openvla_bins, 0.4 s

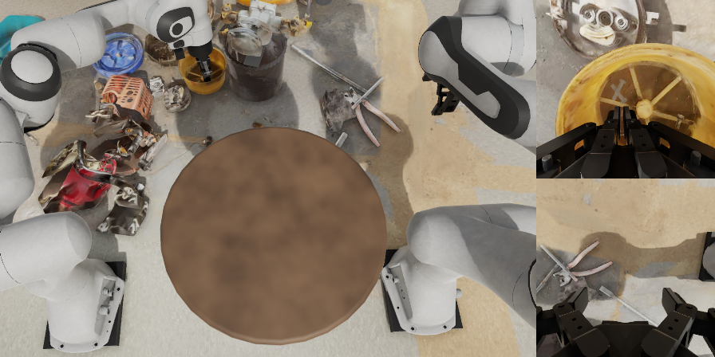R 368 -188 929, -1 40 91, 7 91 -40, 85. L -194 -319 1311, 5 56 83, -34 -77 54, 4. Camera 1093, 1 -42 -91

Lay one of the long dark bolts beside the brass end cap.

128 128 128 128 128 128 255 128 110 91 128 128 128 0
